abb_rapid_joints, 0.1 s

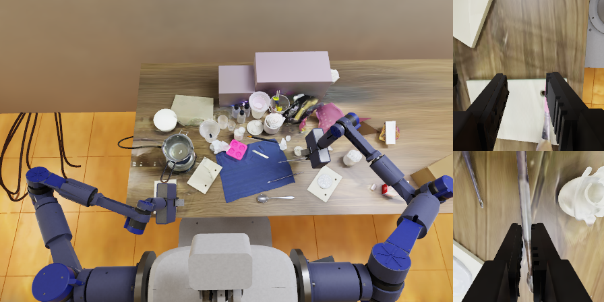R joints -40 44 32 -90 69 88 -60, 483 -382 71, -1 11 -99, 99 10 0, 5. L joints 14 57 21 -138 -45 75 -21, 287 197 98, 22 -19 -96, -97 2 -22, 23. Camera 57 -12 1310, 35 0 -94, -2 -100 0
T_ROB_R: MoveAbsJ [-39.7,43.9,32.4,-90.2,69.3,87.9,-59.9], vmax, fine, tool0;
T_ROB_R: g_MoveTo 5.4;
T_ROB_L: MoveAbsJ [13.8,56.9,21.3,-138.4,-44.5,74.9,-21.3], vmax, fine, tool0;
T_ROB_L: g_MoveTo 22.9;

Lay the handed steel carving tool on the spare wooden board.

T_ROB_R: MoveAbsJ [-40.1,43.6,32.3,-90.7,69.2,87.6,-59.1], vmax, fine, tool0;
T_ROB_R: g_MoveTo 0.0;
T_ROB_L: MoveAbsJ [14.4,63.7,8.9,-130.7,-57.3,75.1,-19.3], vmax, fine, tool0;
T_ROB_L: g_MoveTo 23.7;
